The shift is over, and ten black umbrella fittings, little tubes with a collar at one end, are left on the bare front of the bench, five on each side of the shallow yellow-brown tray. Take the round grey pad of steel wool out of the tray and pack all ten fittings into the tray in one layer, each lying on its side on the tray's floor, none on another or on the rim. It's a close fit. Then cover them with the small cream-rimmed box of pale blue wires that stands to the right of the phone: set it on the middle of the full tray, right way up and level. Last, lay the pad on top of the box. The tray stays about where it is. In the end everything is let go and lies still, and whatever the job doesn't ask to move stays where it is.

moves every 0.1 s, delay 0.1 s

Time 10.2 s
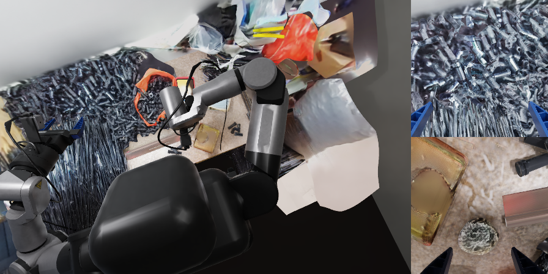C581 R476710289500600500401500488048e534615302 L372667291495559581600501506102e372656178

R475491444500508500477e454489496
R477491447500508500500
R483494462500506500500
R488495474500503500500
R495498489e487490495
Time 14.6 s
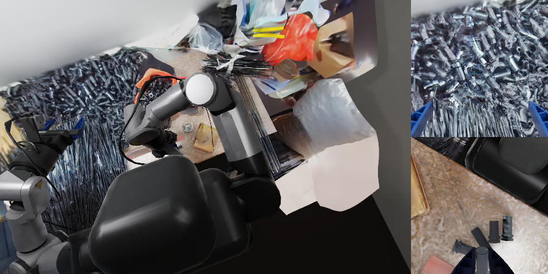C581 R466709264525594477434500425012e508612296 L372667291495559581600501506102e372656178

R536498519510529508490
R547502525514539509490
R559504526516544507490
R560504526518545506490e573499502
R560504524519545503490e563515502
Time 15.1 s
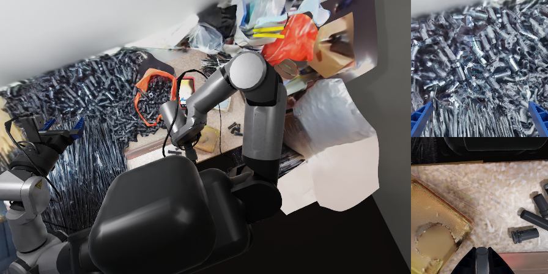C581 R487710277502600496402501482012e533601299 L372667291495559581600501506102e372656178

R559505522518547501490e552523501
R544504516513535499490e532519500
R529503508508522499490
R511501503503509500490
R504500500
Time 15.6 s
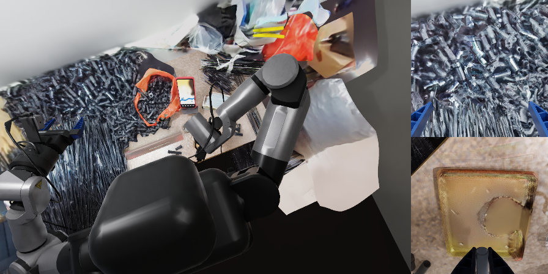C581 R505712284504599515405499533012e549607300 L372667291495559581600501506102e372656178

hold
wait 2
R500500499
R500500498
R500508498
R499516498
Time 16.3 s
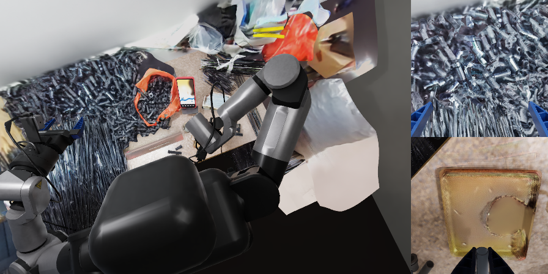C581 R505713284504599515406499533012e550609300 L372667291495559581600501506102e372656178

R501520499e498524504
R502520500e502526503
R501514500
R500507500
R499503501501499500514
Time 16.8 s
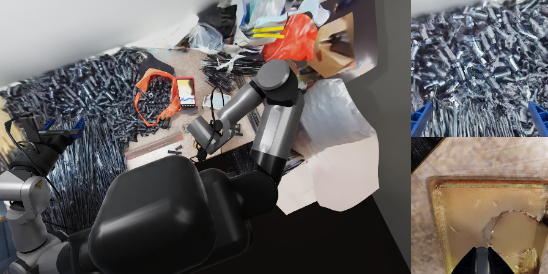C581 R506720284505599514406500533012e550616301 L372667291495559581600501506102e372656178

R499502501501499500505
R500501500
Re502505500
Re502505500
hold
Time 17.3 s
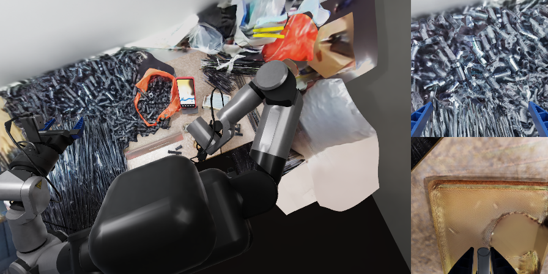C581 R506721284505599515405500532017e550617301 L372667291495559581600501506102e372656178

hold
hold
R500490501
R500481500
R498475500500501500500
R497473501
